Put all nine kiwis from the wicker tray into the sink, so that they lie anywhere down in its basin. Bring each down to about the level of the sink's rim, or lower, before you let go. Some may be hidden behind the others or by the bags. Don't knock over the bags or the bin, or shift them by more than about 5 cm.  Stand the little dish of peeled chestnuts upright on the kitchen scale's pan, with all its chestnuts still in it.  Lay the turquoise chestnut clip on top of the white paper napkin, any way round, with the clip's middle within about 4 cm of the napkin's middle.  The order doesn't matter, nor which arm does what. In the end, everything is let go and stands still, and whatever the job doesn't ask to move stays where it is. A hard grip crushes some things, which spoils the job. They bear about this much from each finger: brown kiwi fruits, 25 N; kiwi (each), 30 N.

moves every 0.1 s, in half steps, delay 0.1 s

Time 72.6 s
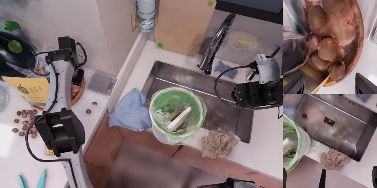C563 R577631319496589546599497513098 L412679358462591517591540490057

L484528487485498505500
L487528488487498506500
L488530487485498505500
L487530488486498503500
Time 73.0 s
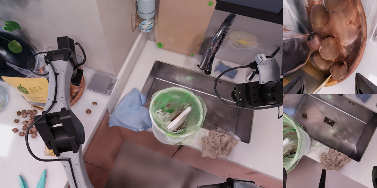C563 R577631319496589546599497513098 L411679358461591517591540491057

L489528489488498504500
L493518491492500503500
L494504493
L498500495
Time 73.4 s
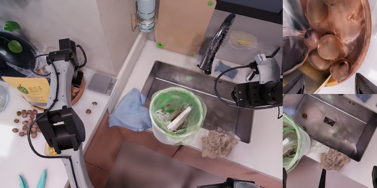C563 R577631319496589546599497513098 L410683357460591512590541490057

L501498498
L501496498
L501494503
L501494503
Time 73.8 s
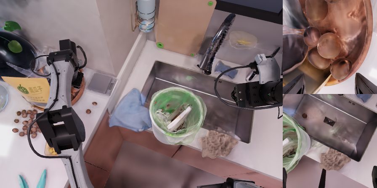C563 R577631319496589546599497513098 L410684356459591510590542488057

L501492503
L501492503
L501492503
L501490503
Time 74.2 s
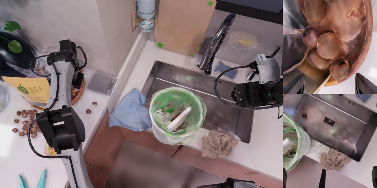C563 R577631319496589546599497513098 L410684356459591510590542488057

L501490503
L494504504
L488518508
L478542513503498499495
L471556514502498501495
L472562515
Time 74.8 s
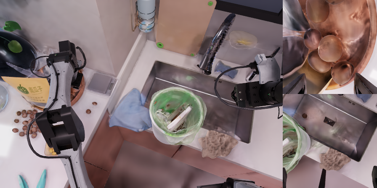C563 R577631319496589546599497513098 L408686357459590512590542490054

L479568515
L483570515
L487574512
L489574506494500498500
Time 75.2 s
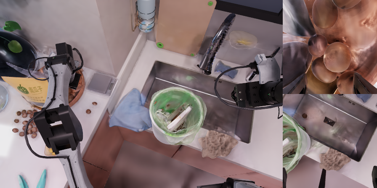C563 R577631319496589546599497513098 L404690359458590514590544491053

L490568503493500497500
L492564503494500498500
L494560504494500498500
L495562502493500497500
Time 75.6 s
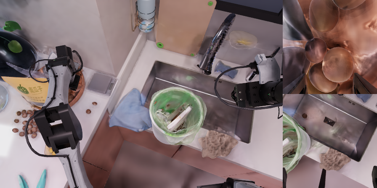C563 R577631319496589546599497513098 L402694360457589514589544492053

L493562501493500497500
L494558500493502497500
L496550499493500495495
L501546498493500495495
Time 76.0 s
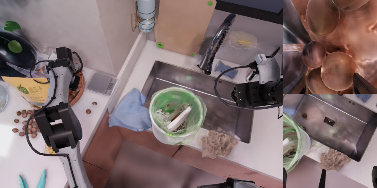C563 R577631319496589546599497513098 L401696360457589514589544492052

L503544499493500495495
L504544500493502495495
L504544500493502495495
L503538499493500497495
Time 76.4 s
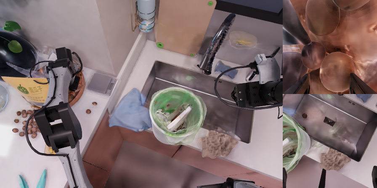C563 R577631319496589546599497513098 L401698360458590514590543491044

L501524498496500499495
L500508500498500499495
L502508501499500497495
L502508501499500497495
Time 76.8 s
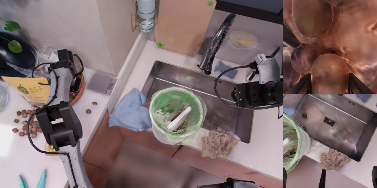C563 R577631319496589546599497513098 L401701360458590512590543490042

L500508500501500498508
L500508500
L500508500
L500506500
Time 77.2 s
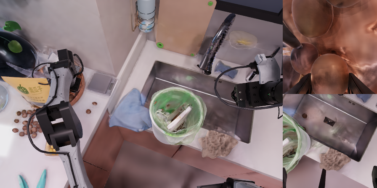C563 R577631319496589546599497513098 L401701360458590512590543490042

L501506498
L501506498
L501506498
L501506498
L501506498
L501506498
L501506498
L501506498
L501506498
L501506498500500500514
L501506498500500500512
L501502498498500499506
L500488500
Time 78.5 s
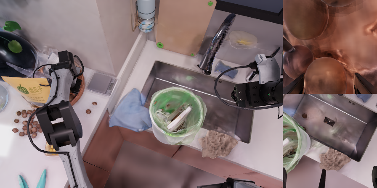C563 R577631319496589546599497513098 L401704360460591511590541490054

L499478502
L499476502
L498480506
L496488511505502504500
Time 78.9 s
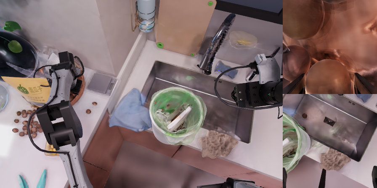C563 R577631319496589546599497513098 L401704359460591511591541490054

L496492511
L496498505
L497498503
L497498501501502503495
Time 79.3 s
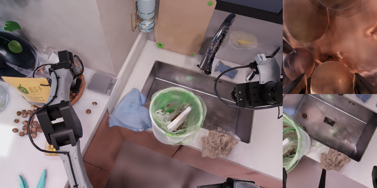C563 R577631319496589546599497513098 L401703361460591512590542490054

L497498501499502502495
L498500499499500502495
L498500499499500502495
L498500499500500500495
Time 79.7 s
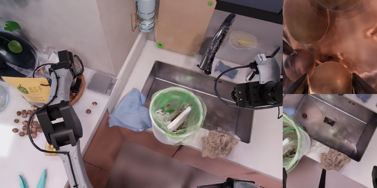C563 R577631319496589546599497513098 L401703361460591513590542489047

L498500499500500500495
L498500499500500500495
L498500499500500500495
L498500499500500500495
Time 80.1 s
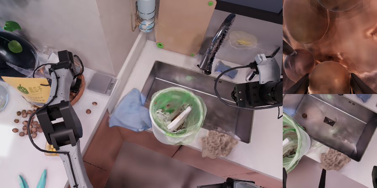C563 R577631319496589546599497513098 L401703361460591513590542489045

L498500499500500500508
hold
hold
hold
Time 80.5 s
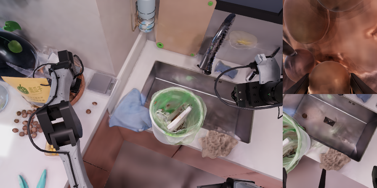C563 R577631319496589546599497513098 L401703361460591513590542489045

L501484498
L503468499
L503448497
L505428498
L507404499
L510390496
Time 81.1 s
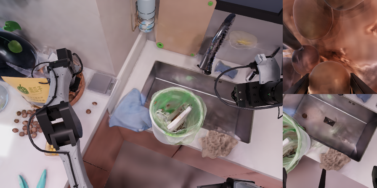C563 R577631319496589546599497513098 L401699361460591512590542489045

L538388492503504497500
L564394487502510494500
L587424481503516488500
L610432490508522486500
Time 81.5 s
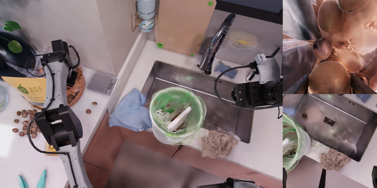C563 R577631319496589546599497513098 L403687360460591513590541488045

L616440495513524484500
L584450506516518487500
L580466511519518486500
L584476510519520486500
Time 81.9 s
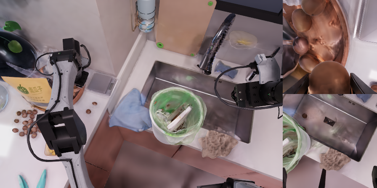C563 R577631319496589546599497513098 L419682358468593518591536478045

L597480505518524483500
L579468513519520486500
L587466520521522485500
L588470516521522485500
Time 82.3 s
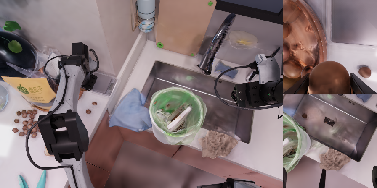C563 R577631319496589546599497513098 L429684356475594522591531471045

L600480508519524484500
L582476510519520486500
L587476514521520485500
L587476514522520483500
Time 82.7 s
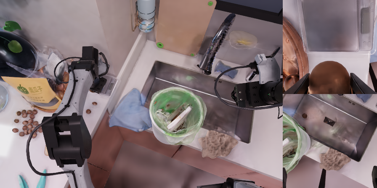C563 R577631319496589546599497513098 L441686355483595527589527464045

L598482507520524482500
L582476511519520484500
L586480515520520482500
L590482517520522482500
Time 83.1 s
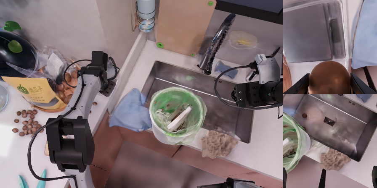C563 R577631319496589546599497513098 L452689354490594531587523457045

L600490514521524480500
L585482515519520484500
L585486519520522482500
L585488526521522480500
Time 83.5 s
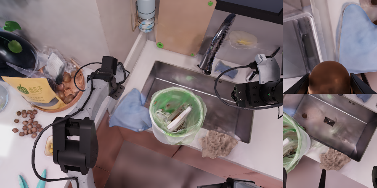C563 R577631319496589546599497513098 L463693354499594535584520450045

L595498526522524479500
L580494521518520481500
L585504526518522481500
L585516530516522481500
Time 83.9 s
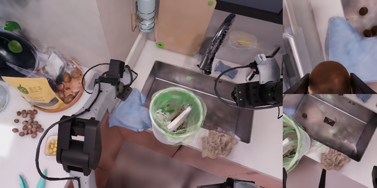C563 R577631319496589546599497513098 L473696355508591540581518444045

L592532533515524480500
L578534525510522485500
L576544524509522484500
L575546528509522482500
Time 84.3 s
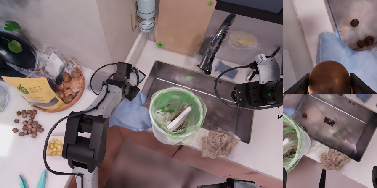C563 R577631319496589546599497513098 L482700358516589543577516438045

L582552537512524481500
L572538529510520485500
L576534537513522484500
L577524549516522481500
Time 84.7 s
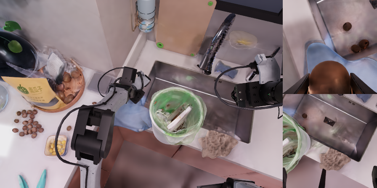C563 R577631319496589546599497513098 L489711360523588542572513432045

L582532559517524479500
L569524547514520482500
L572528542513522484500
L575528543514522482500
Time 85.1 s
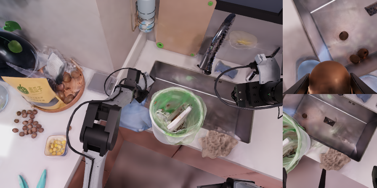C563 R577631319496589546599497513098 L496719365530585543568512428045

L582536553516524481500
L570528539514522482500
L570532535511522483500
L573532538512524481500
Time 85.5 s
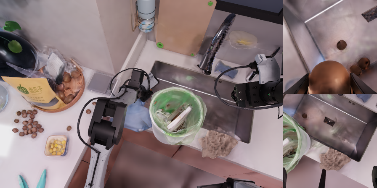C563 R577631319496589546599497513098 L502727370537582543564512424045

L582538548515524480500
L571528533511522483500
L565536520508520486500
L562534517508520486500
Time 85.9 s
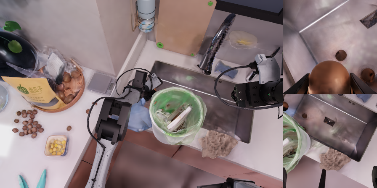C563 R577631319496589546599497513098 L509736376544579543559511420045

L563534521510520487500
L557534514508518486500
L550526509507516488500
L546516508506514490500
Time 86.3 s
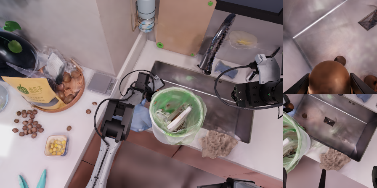C563 R577631319496589546599497513098 L514744378548577542555511417045

L544508509508514490500
L542504508506514490500
L540506503506512490500
L539508500504512491500
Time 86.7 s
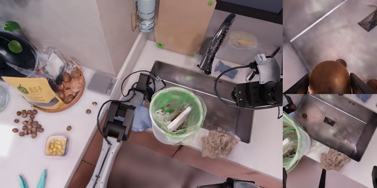C563 R577631319496589546599497513098 L516747380550576542553512416045

L538512498504512491500
L539510500504512491500
L536506497504512491500
L534500496503510493500
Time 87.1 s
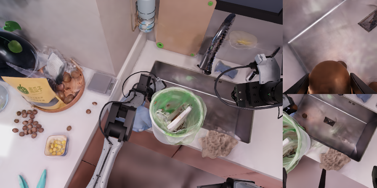C563 R577631319496589546599497513098 L517750380551575542552512415045

L532494496501510492500
L531492497503510493500
L529492497503510493500
L528496494501508492500
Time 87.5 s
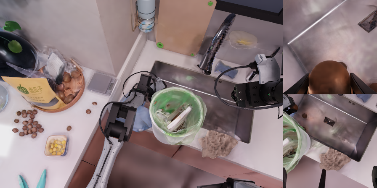C563 R577631319496589546599497513098 L518750380551575542551512415045

L526496495500508494500
L519496497502506494500
L509496499
hold
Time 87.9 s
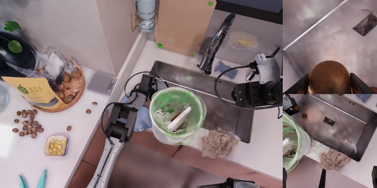C563 R577631319496589546599497513098 L521749379555573540548511413045

L497498503
L495500502
L495502502
L496502500
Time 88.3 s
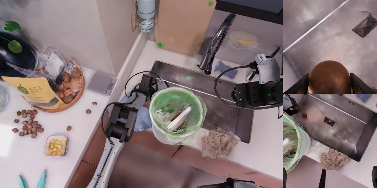C563 R577631319496589546599497513098 L522749380556573540548511413045

L498502499
L499504497
L497504497
L496502499
L498500499
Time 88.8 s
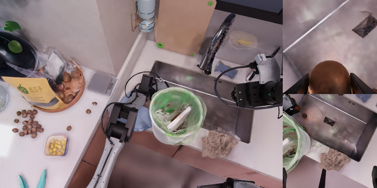C563 R577631319496589546599497513098 L522749379556573540548511413045

hold
L501496503
L499496502500498500516
L499496502500498500516
